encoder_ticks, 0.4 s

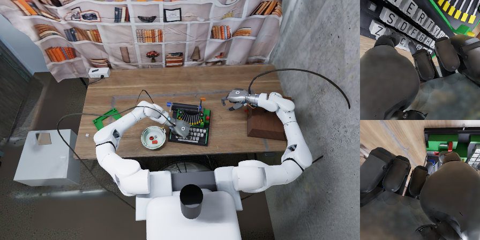R joints -41 -67 -12 -87 -18 52 29, 505 -265 201, 5 24 -97, -84 -51 -17, 20, tips -46 -149 232, -45 -177 231, -14 -138 140, 5 -143 133, 20 -150 124. L joints -1 43 74 -94 93 -57 28, 394 3 61, 30 -11 -95, -19 -98 5, 20, tips -63 153 219, -62 180 219, -32 150 130, -9 154 129, 2 168 111. Camera -173 44 1332, 47 -2 -88, -6 -100 -1
1580,1280,1912,1062,1842,2644,2377,20,-46,-149,232,-45,-177,231,-14,-138,140,5,-143,133,20,-150,124,2038,2539,2894,975,3102,1404,2369,20,-63,153,219,-62,180,219,-32,150,130,-9,154,129,2,168,111

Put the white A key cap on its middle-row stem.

1580,1280,1912,1062,1842,2644,2377,23,-45,-149,232,-45,-177,231,-14,-138,140,5,-143,133,20,-150,124,2035,2585,2876,912,3051,1384,2330,23,-63,153,219,-62,180,218,-32,150,130,-9,154,129,2,168,111
